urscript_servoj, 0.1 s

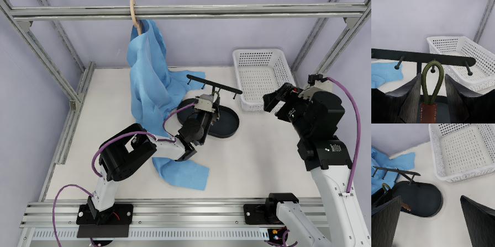R joints 0 47 53 -22 -1 20, 303 -290 307, 96 3 -28, -7 -93 -35, 84. L joints -57 120 64 74 -34 2, 389 -100 210, 91 -34 25, -38 -92 13, 33. Camera -109 -2 855, 51 1 -86, 0 -100 -1
servoj([0.0044, 0.8186, 0.9238, -0.3856, -0.0144, 0.3567]) # right
rq_move(0) # right
servoj([-0.9889, 2.0886, 1.1156, 1.2887, -0.5994, 0.0393]) # left
rq_move(155) # left

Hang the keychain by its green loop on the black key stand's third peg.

servoj([-0.9783, 2.1313, 1.1693, 1.2512, -0.6072, 0.0361]) # left
rq_move(176) # left
